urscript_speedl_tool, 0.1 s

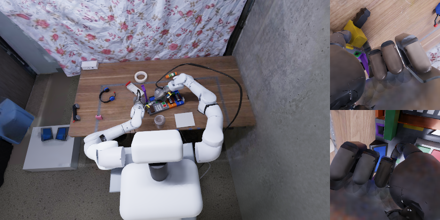R -52 1269 760, 11 98 14, 95 -6 -30, 0, tips -37 -151 228, -39 -159 232, -20 -140 138, -1 -142 133, 16 -149 128. L -194 1266 696, -19 98 -8, -40 -1 92, 19, tips -82 147 212, -82 181 217, -43 152 124, -25 150 119, -8 162 111. Camera 1305, -1 88 47, 100 1 0

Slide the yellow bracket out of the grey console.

speedl(in_tool([0.000, 0.000, 0.000, 0.00, 0.00, 0.00]), a=5) # right
rq_move(255) # right
set_thumb([0.000, 0.000, 0.000]) # right
set_index([0.000, 0.000, 0.000]) # right
set_middle([0.000, 0.000, 0.000]) # right
set_ring([0.000, 0.000, 0.000]) # right
set_little([0.000, 0.000, 0.000]) # right
speedl(in_tool([0.020, -0.001, 0.004, 0.00, 0.00, 0.00]), a=5) # left
rq_move(255) # left
set_thumb([0.000, 0.000, 0.000]) # left
set_index([0.000, 0.000, 0.000]) # left
set_middle([0.000, 0.000, 0.000]) # left
set_ring([0.000, 0.000, 0.000]) # left
set_little([0.000, 0.000, 0.000]) # left
